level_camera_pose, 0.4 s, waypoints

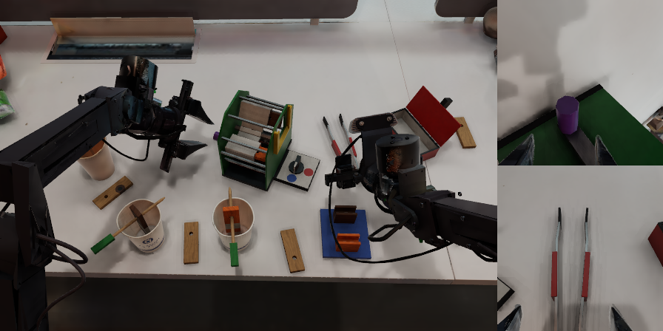R 184 651 467, -15 56 82, 98 1 17, 55. L -109 645 528, 59 73 35, 31 -60 74, 39. Camera 711, -3 82 57, 100 4 0
R546663367485556582598501517055 L473661382559573535531440574039

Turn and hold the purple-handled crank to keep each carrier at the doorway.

R545665370486555582599501517056 L475663383559573535531440574039
